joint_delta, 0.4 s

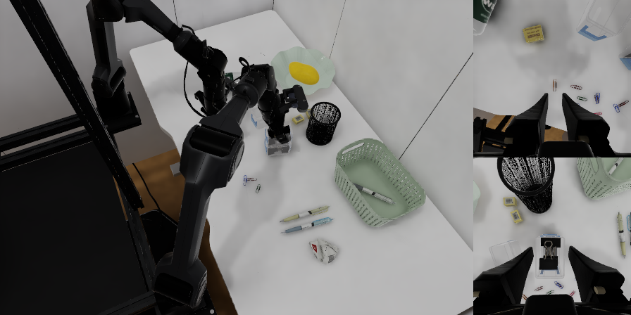R joints 45 127 -105 -21 65 67, 386 -12 99, 33 -10 -94, -26 -97 1, 63. L joints -39 101 -59 2 51 -65, 244 111 59, 0 0 -100, 41 -91 0, 23. Camera 38 -514 883, 21 50 -84, 92 -40 -1

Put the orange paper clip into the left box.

R515477488468525518501 L500500500500500500499
